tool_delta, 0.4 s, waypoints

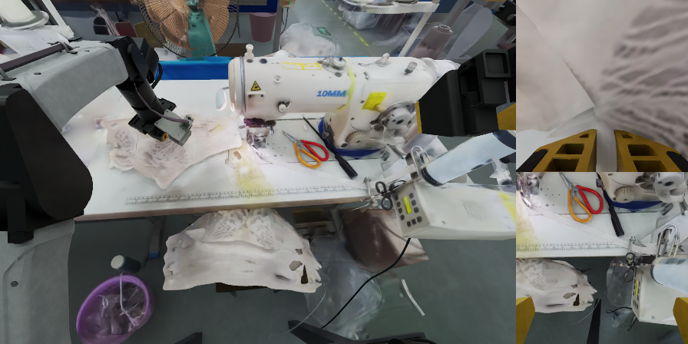R 250 145 177, -4 87 48, 100 0 7, 94. L -243 413 400, -2 98 20, -43 18 -89, 9. Camera 459, 4 83 55, 100 -5 0

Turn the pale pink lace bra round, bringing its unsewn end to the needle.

R500500500 L499498498502501500495
